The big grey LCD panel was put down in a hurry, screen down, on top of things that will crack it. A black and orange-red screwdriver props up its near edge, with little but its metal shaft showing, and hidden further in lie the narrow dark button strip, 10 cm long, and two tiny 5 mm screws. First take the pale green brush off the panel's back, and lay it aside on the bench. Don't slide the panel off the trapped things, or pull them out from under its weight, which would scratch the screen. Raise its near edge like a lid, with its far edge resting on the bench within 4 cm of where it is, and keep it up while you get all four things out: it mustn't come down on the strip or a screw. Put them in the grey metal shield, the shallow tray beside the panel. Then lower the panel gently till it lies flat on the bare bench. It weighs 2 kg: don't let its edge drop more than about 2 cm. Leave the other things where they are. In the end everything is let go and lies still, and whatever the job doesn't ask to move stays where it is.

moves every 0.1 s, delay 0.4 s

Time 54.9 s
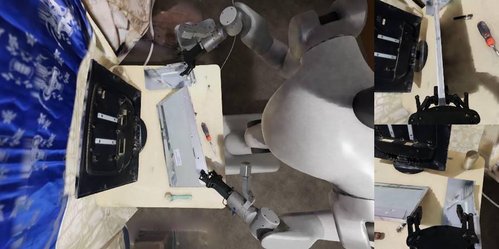C579 R491652345426559468463503593071e612643346 L517664232436554555572568517012e637633195

L475486492501500490490e450490454
L483493492499500494490
L485495493500499495490
L485495494501499493490e474487478
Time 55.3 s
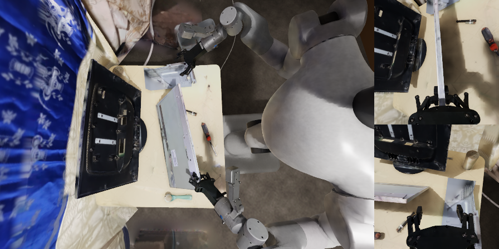C579 R491652345426559468463503593071e612643346 L508657231446562558582553520012e619640186

L486494494501499494490e475482473
L489496493499499496490
L490498494499499497490
L491498495500499497490e487486485
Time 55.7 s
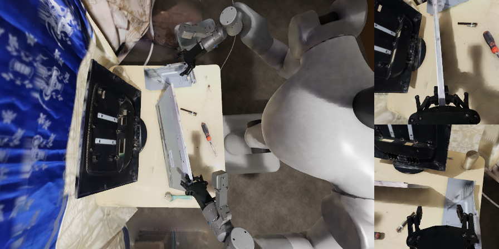C579 R491652345426559468463503593071e612643346 L502653229454566559588544520012e605637174

L492498495501499497490e489482482
L492499494500499497490
L492498494499499497490
L493498495499499497490e490486488
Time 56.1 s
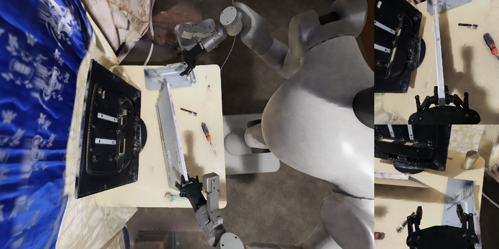C579 R491652345426559468463503593071e612643346 L498652229458568560590538520011e597632167

L495499495e495486489
L497501495
L498501496
L498501496
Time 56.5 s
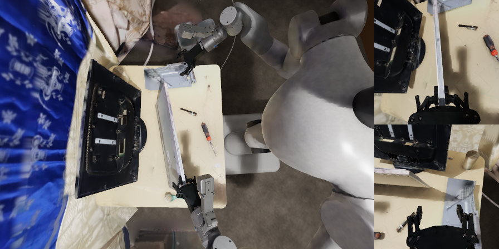C579 R491652345426559468463503593071e612643346 L496651228460569561592535520012e593628163

L498501496
L498501496
L498501496
L498501497
L499500497
L499500498
L499501498
hold
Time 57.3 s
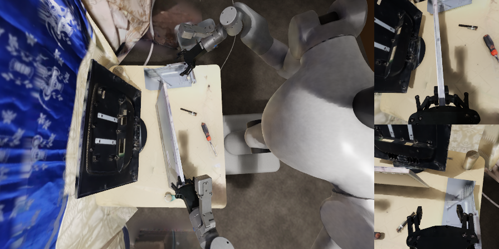C579 R491652345426559468463503593071e612643346 L495650228461570560592534520012e592625160

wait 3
R506507490504493497500
R512514479507487495500
R514516474509484494500
R514516473509483494500
R514516474509483494495
R514516474508484493495
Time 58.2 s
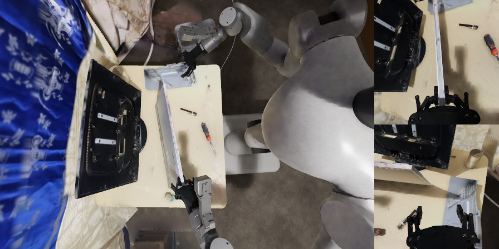C579 R493654342429562466458501591071e612642349 L495650227461570560592534521012e592625160

R514516474508483494494e489482536
R513515474509483494500e484481537
R515517476510484493500
R513516475509484494500
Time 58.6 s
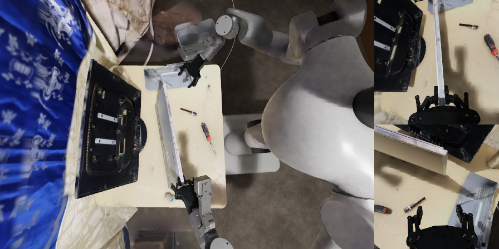C579 R499661331444572459438496578068e612637360 L495650227461570560592534521012e592625160

R513515474508483494500
R513515475509483494500e463484526
R512515476509483495494e459483524
R512516477509483495494
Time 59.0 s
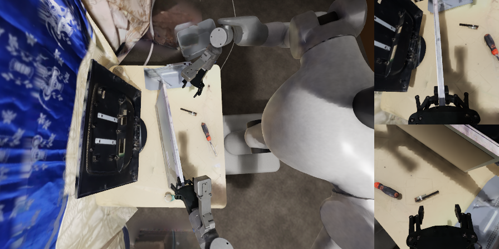C579 R505668319463583458419493558064e603630374 L495651227461570560592534521012e592625160

R512515476509484495495
R511514475509484495500
R511514475509484496500e449492500
R510514476510483497500e448491496
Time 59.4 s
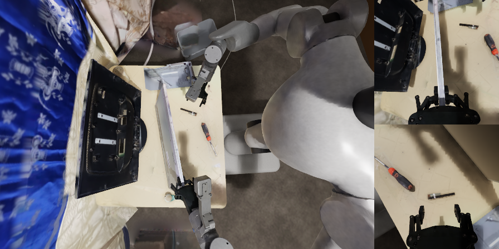C579 R511674310478589460408495539061e590625381 L495651227461570560592534521012e592625160

R509514478511483498500
R509514475510483499500
R510514474509483500500
R511514475509483501500e453492478
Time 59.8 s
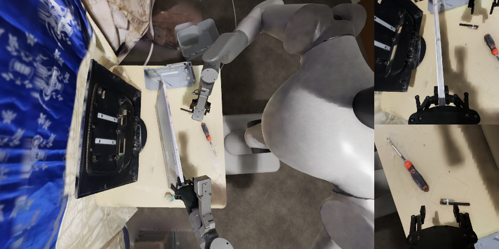C579 R517681300494595469401499517058e571623382 L495651227461570560592534521012e592625160

R506508485506490501500e467489488
R502506489506492502500
R504509487506490502500
R507509484506489502500
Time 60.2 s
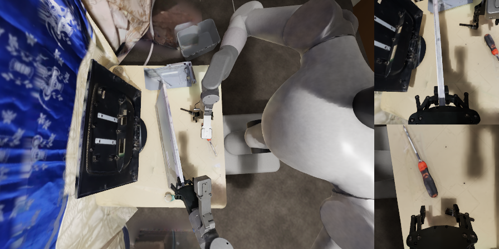C579 R524688288502599484401501489058e552622374 L495651227461570560592534521012e592625160

R503505492504494501500e480490488
R502504493503496501500e485493490
R499505495503495502500
R506505492502495499500e490499488
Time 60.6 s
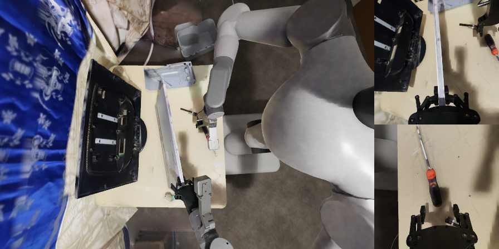C579 R526691283501600492403499476058e542621367 L495651227461570560592534521012e592625160

R503504495503496500500e490497490
R499503495503497502500
R501504495502497501500
R503504496502497500500
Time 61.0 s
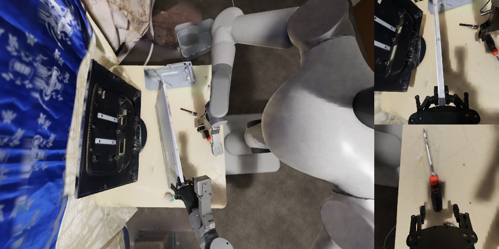C579 R528692280502600495405501470058e537620362 L495651227461570560592534521012e592625160

R502503496502496500500
R500502498502498500500
hold
hold
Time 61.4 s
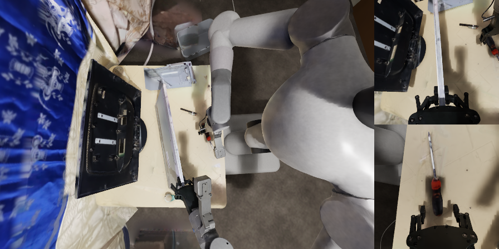C579 R528693278501600498406500466058e535620358 L495651227461570560592534521012e592625160

hold
hold
R501513500
R502525500
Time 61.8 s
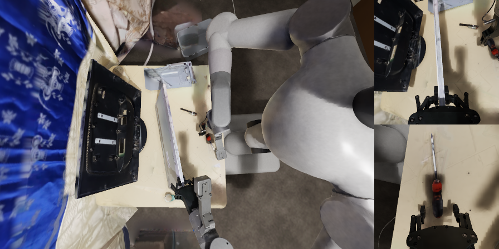C579 R529694277501600500407501464058e533620356 L495651227461570560592534521012e592625160

R504528501
R503524501e504505498
R501519500e500501498
R499516501
R500509500500499501460
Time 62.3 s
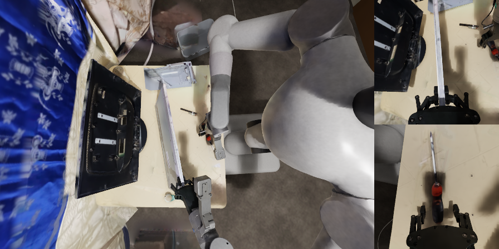C579 R529700278500600500407501464058e535623355 L495651227461570560592534521012e592625160

R501504500500499500460
R500501499500500500460
R500500499500500500474
R500500500500500500476
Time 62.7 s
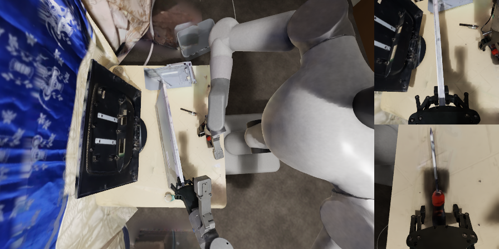C579 R529707278500600500407501464052e536624355 L495651227461570560592534521012e592625160

R500500500500500500476
R500500500500500500476
R500490500
R500480500
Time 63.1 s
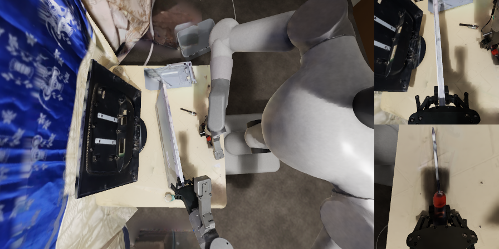C579 R529708278500600501407501464026e536624355 L495651227461570560592534521012e592625160

R498470500
R498465500e495491505
R497477500e500498504
R499493498
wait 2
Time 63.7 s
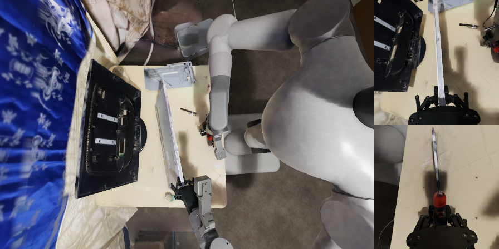C579 R530699278501600501407501464026e534621355 L495651227461570560592534521012e592625160

hold
R491494511499494500490
R483490523499487500490
R482490523500489501490
R482492523501489501490e494472518
R480493526500486500490e494468520
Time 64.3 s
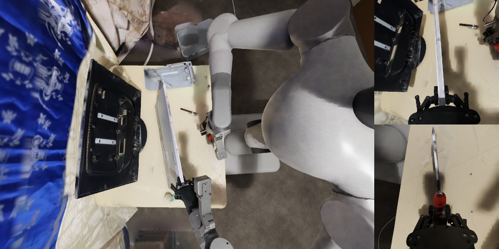C579 R529695278501600500408501461026e534620357 L495651227461570560592534521012e592625160

R477493526500489502490
R479496526501490502490
R480498528500487501490
R479498527500489500490e501473515
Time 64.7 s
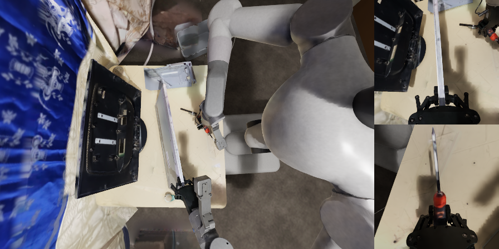C579 R523692287502600500417501445026e534612365 L495651227461570560592534521012e592625160

R479499528501489500490e499471512
R475498530501487502490
R478499529500489501490
R478500528500489501490
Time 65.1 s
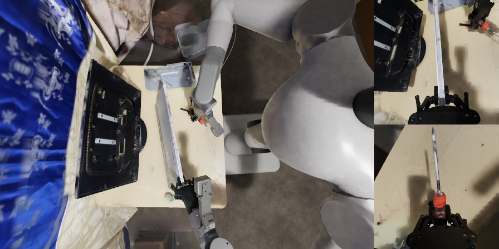C579 R514691299502600499429501430026e535603373 L495651227461570560592534521012e592625160

R477500529500488501490e503482508
R479499528501489500490e502482506
R478498529501488500490
R477499529500487501490
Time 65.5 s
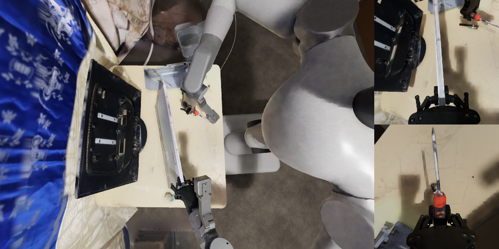C579 R505691310500600500444500417026e536595378 L495651227461570560592534521012e592625160

R479500529500489501490
R480500528500489500490
R478500529500488500490
R479499528500489501490
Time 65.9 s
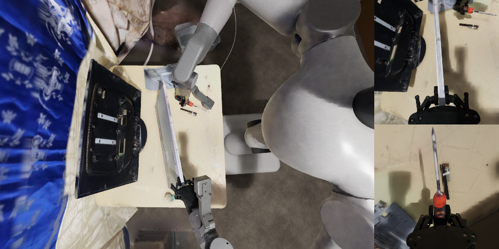C579 R498691319501600500459500409026e538590380 L495651227461570560592534521012e592625160

R480499528500489501490
R479500529500488500490
R480500528501489500490
R480499527501489500490
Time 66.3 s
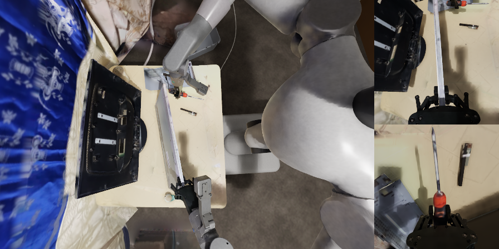C579 R490691330500600500476500403026e539588382 L495651227461570560592534521012e592625160

R479499527500487500490
R479499526500489500490
R480503525499490500490
R480508526499489500490
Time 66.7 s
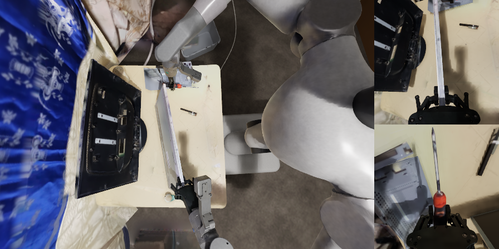C579 R481691343500600501497501400026e539588382 L495651227461570560592534521012e592625160

R484508524500491499490
R488517516500495499490e487502487
R489527513e485505484
R494520511
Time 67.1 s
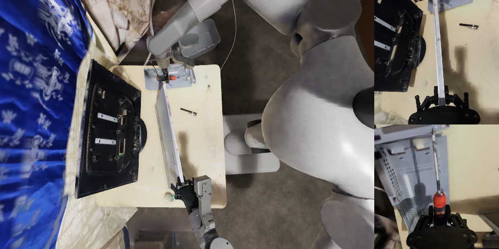C579 R473692353500600500513500401026e537588380 L495651227461570560592534521012e592625160

R498515505
R499515501
R501511501500500500516
R501504501500500500516
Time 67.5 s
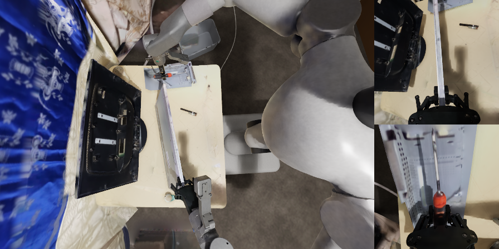C579 R467699360500600500519500402025e533591375 L495651227461570560592534521012e592625160

R500501500500500500513e498496498
Re498496499
hold
hold
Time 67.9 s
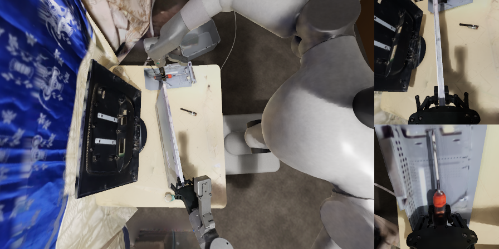C579 R467703361500600500519500402032e531593373 L495651227461570560592534521012e592625160

hold
R501490500
R501479500
R502466498
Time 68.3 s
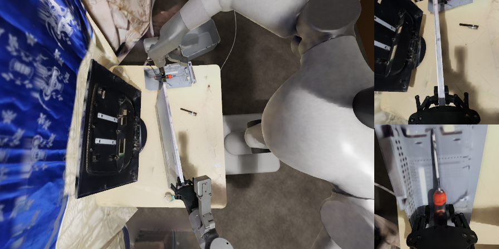C579 R467704361500600500519500402040e531592373 L495651227461570560592534521012e592625160

R505459494500501501500
R515474487499504501495e513478515
R525492482499506501495e513484513
R531501482501505500500
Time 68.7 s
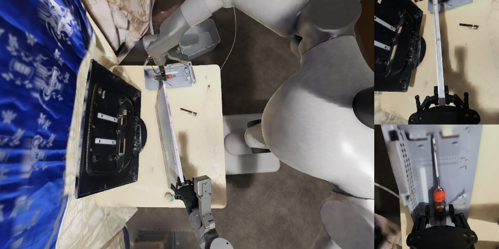C579 R468698361501600501519501402040e532589375 L495651227461570560592534521012e592625160

R520500488500503500500
R518502484500504499500
R521504479501507500500
R526505473500507500500
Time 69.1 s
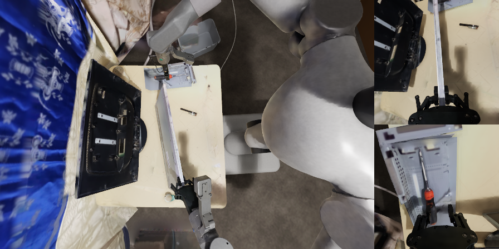C579 R475690355500600500512500401036e537583381 L495651227461570560592534521012e592625160

R518504483500505500500
R514505480500505499495
R514506473500508499495
R516507465500507499500
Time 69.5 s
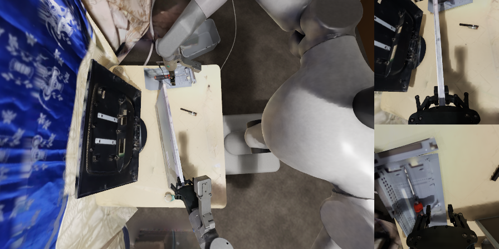C579 R483691347500600500504500400035e540582383 L495651227461570560592534521012e592625160

R512505477500504500500
R511504476500505500500
R511505471500508500500
R513506465499507499500
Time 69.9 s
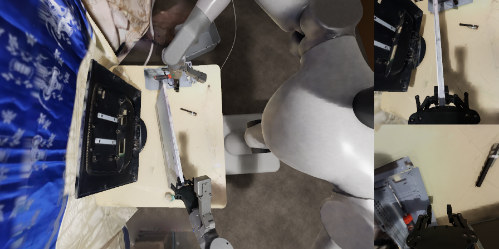C579 R489693338500600500493500400031e539583382 L495651227461570560592534521012e592625160

R510504476500505499500e494511493
R509504481500504500500e496510494
R509504481500505500500
R509503482500504499500
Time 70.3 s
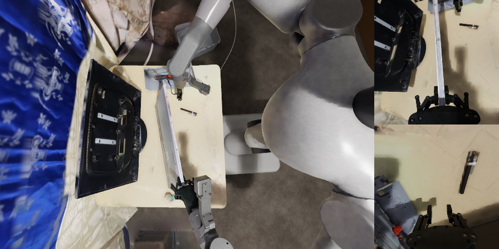C579 R493695327500600500483500401031e536585379 L495651227461570560592534521012e592625160

R506503485500503499500
R505503489
R505502491500502500500
R504501493
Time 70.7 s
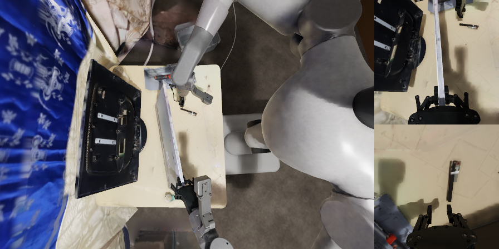C579 R497696318500600500475500403031e533588376 L495651227461570560592534521012e592625160

R504501493500501499500
R504501493500502499500
R503501494
R503501495500501500500
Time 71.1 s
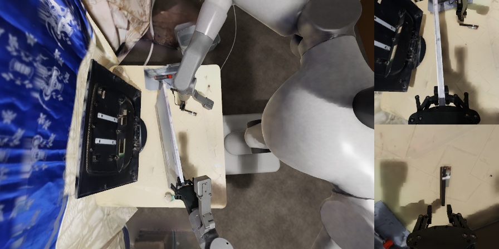C579 R498697314500600500473500404031e532589374 L495651227461570560592534521012e592625160

R503501496
R503501498
hold
hold
